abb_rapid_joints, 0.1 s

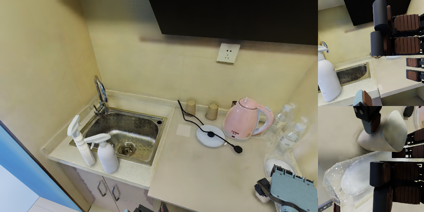R joints 80 -79 -113 -113 -80 62 69, 309 -425 87, 6 -10 -99, -50 86 -12, 42, tips -71 -73 108, -82 -129 117, -57 -136 114, -14 -81 61, 6 -92 53. L joints -56 -83 -70 122 -67 -60 -10, 225 60 111, 97 15 -17, 17 -98 8, 93, tips -76 63 115, -95 168 113, -71 180 110, -12 82 60, 8 92 53. Torso joints 191. Base. Camera 57 1 686, 78 0 -63, 0 -100 0
T_ROB_R: MoveAbsJ [80.1,-78.7,-112.7,-112.5,-80.4,62.0,69.4], vmax, fine, tool0;
T_ROB_R: g_MoveTo 41.8;
T_ROB_R: Set_thumb [-71.3,-72.9,107.8];
T_ROB_R: Set_index [-82.3,-128.9,117.2];
T_ROB_R: Set_middle [-57.2,-135.6,113.8];
T_ROB_R: Set_ring [-14.1,-81.4,61.4];
T_ROB_R: Set_little [5.5,-91.8,52.5];
T_ROB_L: MoveAbsJ [-56.3,-82.8,-70.4,122.1,-66.9,-59.9,-9.7], vmax, fine, tool0;
T_ROB_L: g_MoveTo 92.7;
T_ROB_L: Set_thumb [-75.5,62.7,114.9];
T_ROB_L: Set_index [-95.4,167.5,113.1];
T_ROB_L: Set_middle [-71.4,180.1,110.0];
T_ROB_L: Set_ring [-12.0,81.9,60.0];
T_ROB_L: Set_little [8.4,91.7,53.0];
Set_torso [191.4];
Set_base [0.0,0.0,0.0];

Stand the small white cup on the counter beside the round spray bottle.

T_ROB_R: MoveAbsJ [79.7,-79.0,-111.7,-115.3,-79.0,61.4,66.4], vmax, fine, tool0;
T_ROB_R: g_MoveTo 19.9;
T_ROB_R: Set_thumb [-71.2,-72.9,107.8];
T_ROB_R: Set_index [-82.4,-129.2,117.3];
T_ROB_R: Set_middle [-57.5,-136.3,114.0];
T_ROB_R: Set_ring [-14.1,-81.4,61.6];
T_ROB_R: Set_little [5.5,-91.8,52.6];
T_ROB_L: g_MoveTo 96.4;
T_ROB_L: Set_thumb [-75.3,63.2,114.6];
T_ROB_L: Set_index [-95.0,166.7,113.3];
T_ROB_L: Set_middle [-71.1,179.3,110.3];
T_ROB_L: Set_ring [-12.0,82.0,60.1];
T_ROB_L: Set_little [8.4,91.6,52.7];
Set_base [-0.2,-0.1,0.0];
